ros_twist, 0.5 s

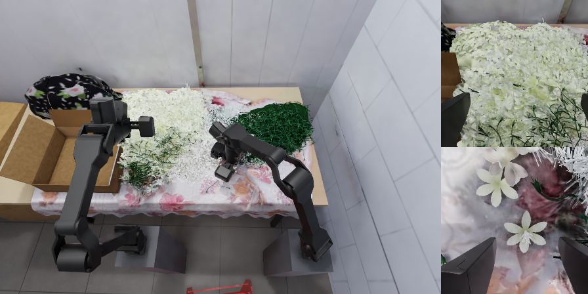R 305 -37 42, -1 -1 -100, 87 -49 0, 48. L 354 304 290, 76 -2 -65, -1 -100 1, 86. Camera -111 -16 955, 49 3 -87, 2 -100 -2

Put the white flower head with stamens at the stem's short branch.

right_twist: {linear: {x: -0.001, y: 0.000, z: -0.016}, angular: {x: 0.00, y: 0.00, z: 0.00}}
right_gripper: {position: 0.048}
left_twist: {linear: {x: 0.000, y: 0.000, z: 0.000}, angular: {x: 0.00, y: 0.00, z: 0.00}}
left_gripper: {position: 0.086}
